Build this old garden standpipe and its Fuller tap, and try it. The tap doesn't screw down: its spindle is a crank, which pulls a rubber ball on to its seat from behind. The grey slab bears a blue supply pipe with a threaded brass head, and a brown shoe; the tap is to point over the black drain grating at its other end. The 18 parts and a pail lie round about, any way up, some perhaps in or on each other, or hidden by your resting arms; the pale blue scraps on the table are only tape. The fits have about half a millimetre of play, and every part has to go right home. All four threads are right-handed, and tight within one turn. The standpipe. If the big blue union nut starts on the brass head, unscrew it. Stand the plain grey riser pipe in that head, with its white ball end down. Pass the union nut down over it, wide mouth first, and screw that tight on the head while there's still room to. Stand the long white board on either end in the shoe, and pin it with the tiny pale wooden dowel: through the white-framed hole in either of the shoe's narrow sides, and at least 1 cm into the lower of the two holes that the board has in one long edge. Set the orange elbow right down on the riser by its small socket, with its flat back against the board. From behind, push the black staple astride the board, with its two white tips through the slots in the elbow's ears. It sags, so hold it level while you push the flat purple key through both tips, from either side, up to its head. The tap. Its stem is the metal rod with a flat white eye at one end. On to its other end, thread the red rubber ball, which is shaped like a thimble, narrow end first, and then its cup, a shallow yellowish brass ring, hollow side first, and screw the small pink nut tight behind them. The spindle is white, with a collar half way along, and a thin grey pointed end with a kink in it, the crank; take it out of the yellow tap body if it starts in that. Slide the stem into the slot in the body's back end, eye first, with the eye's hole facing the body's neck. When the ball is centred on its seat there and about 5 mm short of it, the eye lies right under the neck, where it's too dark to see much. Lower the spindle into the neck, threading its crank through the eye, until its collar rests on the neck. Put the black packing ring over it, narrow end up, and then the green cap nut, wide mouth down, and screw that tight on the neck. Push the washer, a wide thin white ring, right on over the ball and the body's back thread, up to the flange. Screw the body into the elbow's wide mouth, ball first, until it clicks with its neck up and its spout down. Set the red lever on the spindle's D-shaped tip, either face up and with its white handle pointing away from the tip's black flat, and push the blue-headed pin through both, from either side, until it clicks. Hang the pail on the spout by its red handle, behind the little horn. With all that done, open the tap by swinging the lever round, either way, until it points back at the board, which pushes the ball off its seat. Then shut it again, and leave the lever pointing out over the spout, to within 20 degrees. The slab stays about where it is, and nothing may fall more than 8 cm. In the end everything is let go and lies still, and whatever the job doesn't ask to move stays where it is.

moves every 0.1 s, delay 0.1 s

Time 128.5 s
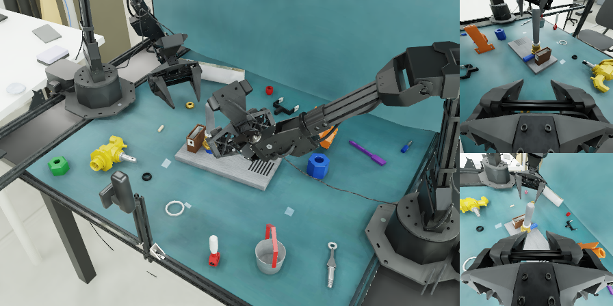C543 R504662450467546583584475547047 L473681495538544418409499458069

R518505497496486493500
R517505497496487494500
R517505497496487494506
R517506497496487494506
R517506497496487495505
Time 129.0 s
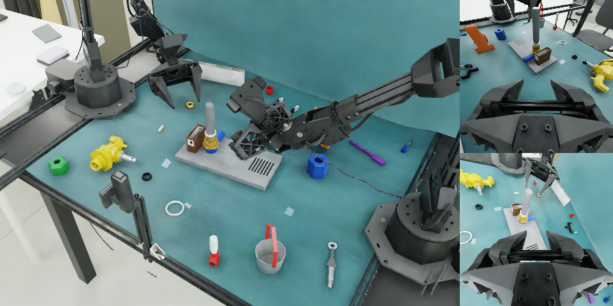C543 R512664449457555572569469565051 L473681495538544418409499458069

R518507497496487495500
R519507497497488495500
R519507497497488495500
R519508497496488495500
R519509497496488496500
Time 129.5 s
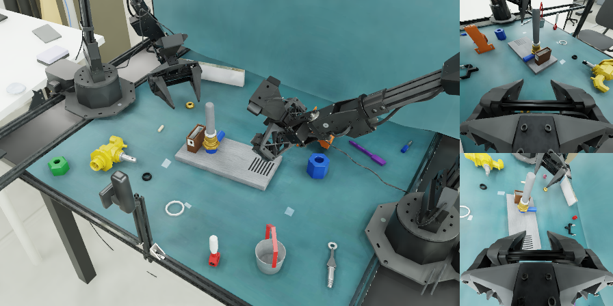C543 R521666449449561560552466579053 L473681495538544418409499458069

R519509497496489497505
R519509496496489497505
R518509496496490497500
R518509495496490497500
R517509496496491498500
